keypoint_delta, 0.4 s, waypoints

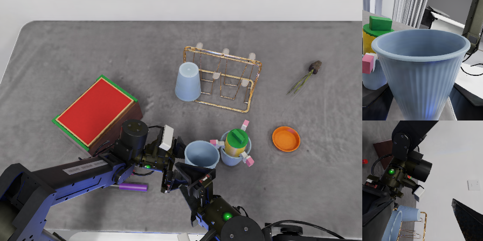R -12 589 160, -64 26 72, -5 -95 30, 80. L 23 731 223, 96 24 -16, -7 -33 -94, 69. Camera 864, -2 90 44, 100 3 0

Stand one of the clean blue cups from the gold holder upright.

R500500500500500500500500500 L523544478495506516506451440
